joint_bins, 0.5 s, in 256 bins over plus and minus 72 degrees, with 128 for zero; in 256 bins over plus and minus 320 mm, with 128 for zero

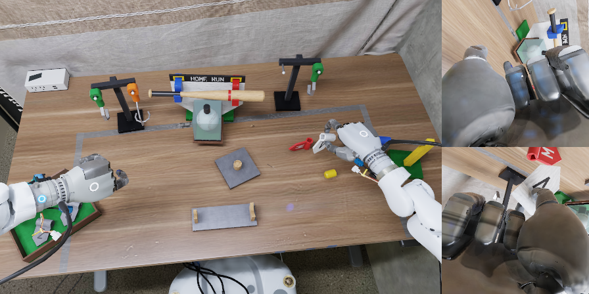R joints -75 -56 4 -108 -32 2 2, 571 -309 156, 49 19 -85, -87 13 -47, 20, tips -47 -145 238, -45 -173 238, -21 -138 141, 0 -139 138, 20 -145 131. L joints 64 74 -18 -111 102 -56 39, 493 307 239, 73 4 -69, 17 -98 12, 35, tips -53 139 236, -52 184 236, -21 140 139, 0 142 135, 20 148 127. Camera 115 69 1030, 47 -6 -88, -13 -99 0

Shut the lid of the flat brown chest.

133 138 93 116 52 54 142 0 128 128 128 128 128 128 128 128 128 128 128 128 128 128 128 147 130 109 136 167 133 141 96 128 128 128 128 128 128 128 128 128 128 128 128 128 128 128
